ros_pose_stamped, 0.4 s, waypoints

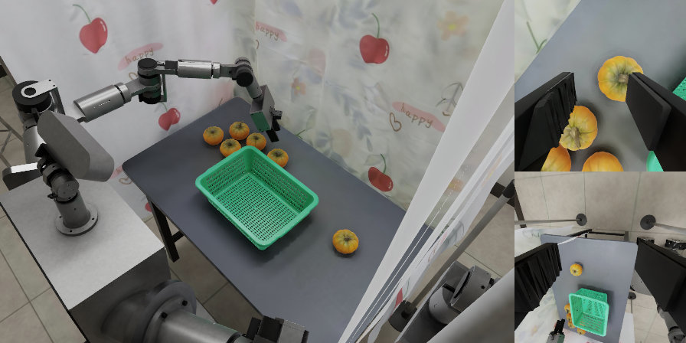R 283 -519 398, 28 0 -96, -96 -4 -28, 72. L 651 187 125, 24 -29 -93, -78 -63 0, 46. Camera -75 -477 1065, 45 47 -76, 72 -69 0
right_pose: {position: {x: 0.2826, y: -0.5185, z: 0.3983}, orientation: {x: -0.713, y: 0.687, z: -0.103, w: 0.097}}
right_gripper: {position: 0.0720}
left_pose: {position: {x: 0.6514, y: 0.1870, z: 0.1249}, orientation: {x: 0.887, y: -0.421, z: 0.172, w: 0.082}}
left_gripper: {position: 0.0460}

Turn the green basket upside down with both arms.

right_gripper: {position: 0.0718}
left_pose: {position: {x: 0.6521, y: 0.1870, z: 0.1318}, orientation: {x: 0.886, y: -0.420, z: 0.179, w: 0.082}}
left_gripper: {position: 0.0463}
